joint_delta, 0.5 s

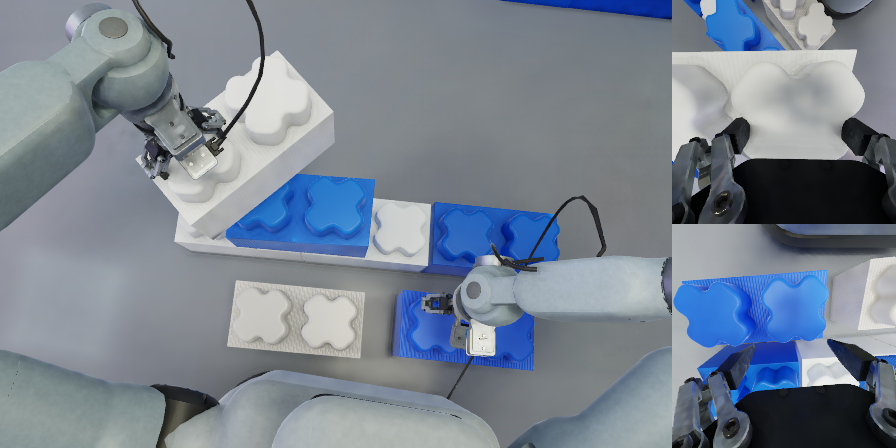R joints -128 -58 52 130 -20 0 -37, 237 -186 257, -2 0 -100, -7 100 1, 101. L joints -101 -45 134 -107 -36 -15 73, 385 308 556, -1 0 -100, -76 65 0, 92. Camera 149 44 1336, 21 3 -98, 16 -99 0

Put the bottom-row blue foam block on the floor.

R490464514265517688576501 L500500500500500500500483
